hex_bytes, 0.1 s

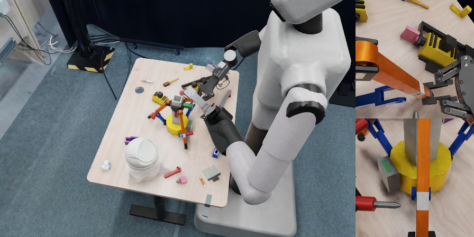R 109 1054 897, -59 49 -64, -73 1 69, 12. L 138 1036 813, -6 74 67, 67 -46 57, 14. Camera 1121, 0 80 60, 100 0 0

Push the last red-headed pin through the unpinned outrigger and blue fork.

8058018008027FA7F7FFF800800800800800800FFF
